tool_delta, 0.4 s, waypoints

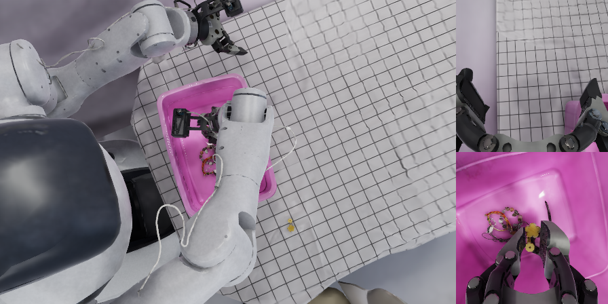R -43 1093 194, -42 91 4, 7 -1 100, 18. L 40 992 429, 76 59 27, 34 0 -94, 121. Camera 1237, 2 99 12, 100 -2 0

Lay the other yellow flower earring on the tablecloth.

R519482427487499532482 L500500500
